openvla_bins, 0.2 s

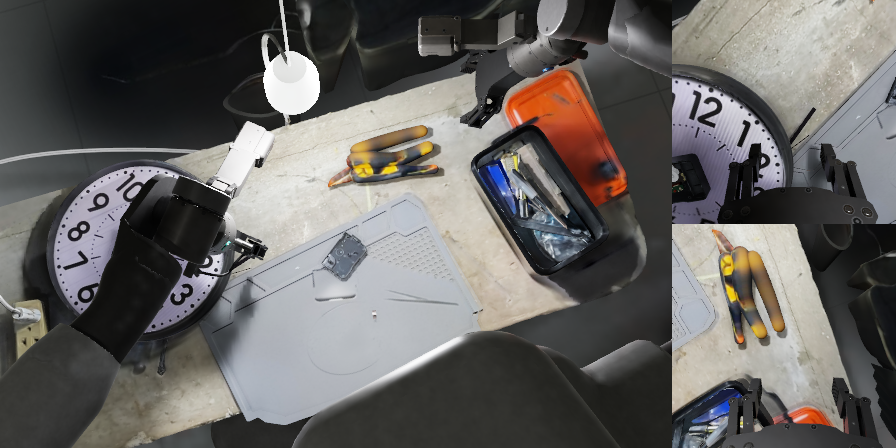R 178 -175 1190, -33 19 92, 4 -98 21, 65. L -137 22 1192, 6 10 99, 91 40 -9, 56. Camera 1243, 0 -21 -98

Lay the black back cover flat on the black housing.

128 128 128 128 128 128 232 151 129 128 128 128 136 200
